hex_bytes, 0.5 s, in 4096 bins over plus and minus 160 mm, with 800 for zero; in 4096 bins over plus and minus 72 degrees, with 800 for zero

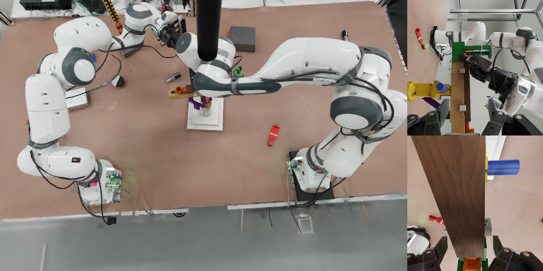R 103 877 492, 49 87 7, -16 1 99, 69. L -65 844 609, 64 -1 -77, 0 -100 1, 60. Camera 1164, 0 96 29, 100 0 0

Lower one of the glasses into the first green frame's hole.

7F57FF7D78008008002CA80080080080080080049D
